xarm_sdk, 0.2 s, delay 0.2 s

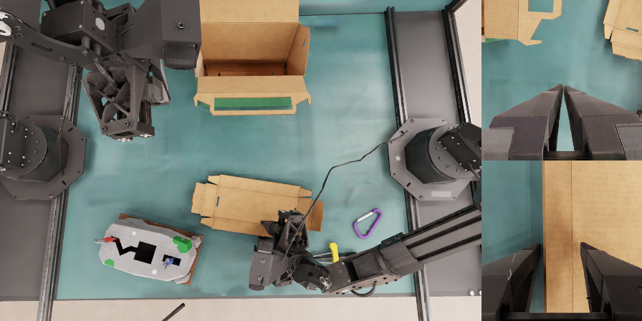R -174 -59 20, 34 48 -81, 94 -15 31, 29. L 28 114 305, 3 -31 -95, -99 -11 0, 0. Camera -137 12 681, 19 -2 -98, 0 -100 2
right.set_servo_cartesian([-174.3, -59.4, 19.9, 159.0, -29.9, 91.7])
right.set_gripper_position(356)
left.set_servo_cartesian([28.5, 114.0, 304.5, -180.0, -18.2, -83.8])
left.set_gripper_position(0)

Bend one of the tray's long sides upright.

right.set_servo_cartesian([-163.3, -60.0, 26.0, 159.5, -30.3, 90.8])
right.set_gripper_position(0)
left.set_servo_cartesian([28.9, 112.8, 303.0, -180.0, -18.0, -83.8])
